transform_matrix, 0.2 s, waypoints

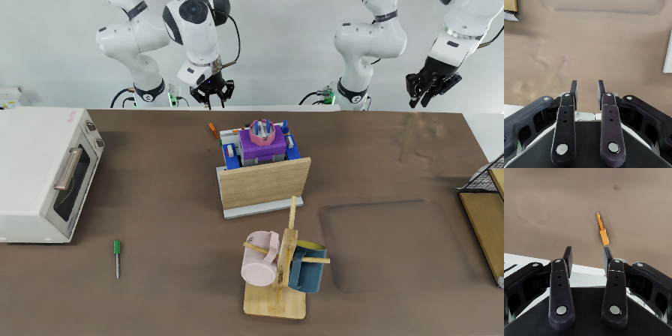R 257 -125 158, -13 8 -99, 12 -99 -10, 39. L 410 430 316, 0 0 -100, 11 -99 0, 28. Camera 1031 -35 884, -58 3 -81, 1 100 2
right matrix: 0.984 0.120 -0.134 0.257 0.131 -0.988 0.081 -0.125 -0.123 -0.097 -0.988 0.158; gripper: 0.039
left matrix: 0.994 0.110 -0.002 0.410 0.110 -0.994 -0.001 0.430 -0.002 0.000 -1.000 0.316; gripper: 0.028

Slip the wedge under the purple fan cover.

right matrix: 0.929 0.370 -0.016 0.221 0.371 -0.929 0.016 -0.155 -0.009 -0.021 -1.000 0.107; gripper: 0.040
